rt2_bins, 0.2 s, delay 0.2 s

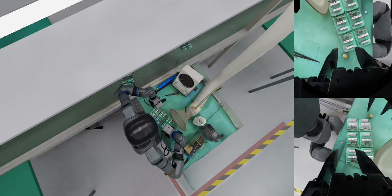R 147 -66 62, -25 60 -77, 93 36 -2, 45. L 189 106 48, 1 -55 -84, -100 -4 1, 43. Camera 43 7 1073, 11 18 -98, 85 -52 0

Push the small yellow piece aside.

0 131 149 125 128 129 127 119 129 131 118 128 128 126 156
